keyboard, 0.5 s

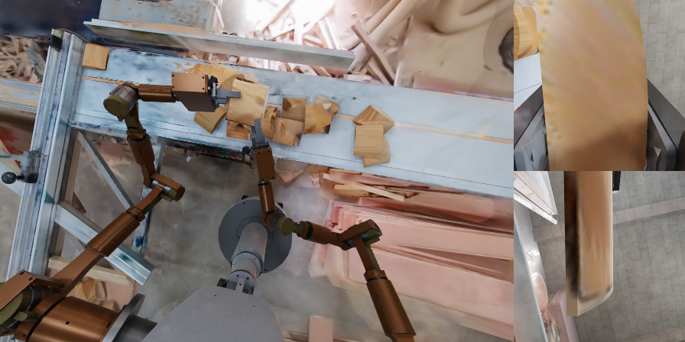R -46 509 138, -15 -13 98, 20 -98 -10, 84. L -101 494 220, 98 21 1, 21 -98 -4, 27. Base. Head 12 46. Camera 762, -8 100 2, 100 8 0

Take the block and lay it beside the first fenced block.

R> d2 r18 s15 x1 L> a6 r17 x8
